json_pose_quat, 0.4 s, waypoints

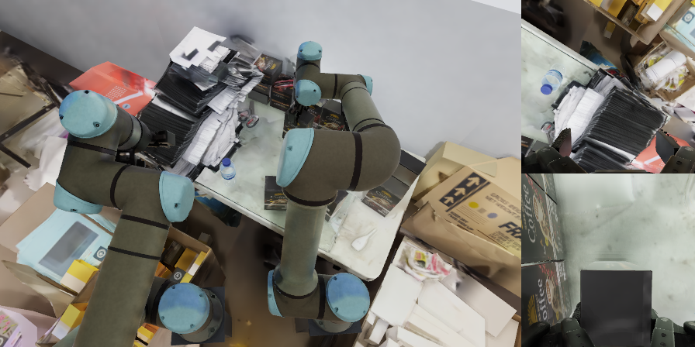R 669 -178 132, -1 0 -100, -76 65 0, 60. L 370 279 409, 46 2 -89, -1 100 2, 87. Camera -103 23 1041, 50 -3 -86, -6 -100 0
{"right": {"position": [0.669, -0.178, 0.132], "rotation": [0.003, 0.416, -0.909, 0.000], "gripper": 0.060}, "left": {"position": [0.370, 0.279, 0.409], "rotation": [0.234, -0.001, 0.972, 0.008], "gripper": 0.087}}

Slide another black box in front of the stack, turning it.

{"right": {"position": [0.677, -0.188, 0.133], "rotation": [-0.001, 0.442, -0.897, 0.001]}}
